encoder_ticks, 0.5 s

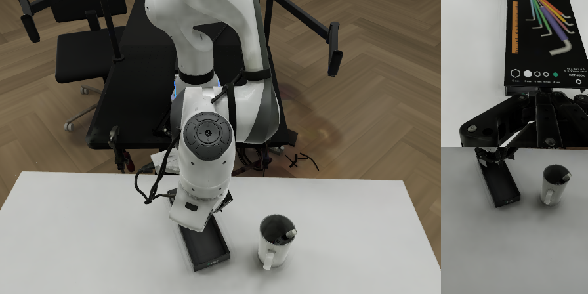R joints 15 19 -11 -124 2 130 -20, 507 24 166, -22 -6 -97, -37 93 2, 0. Camera 913 56 827, -68 1 -73, 2 100 0
2220,2261,1919,643,2067,3527,1825,0

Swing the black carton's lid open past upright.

2227,2064,1894,515,1978,3383,1877,0
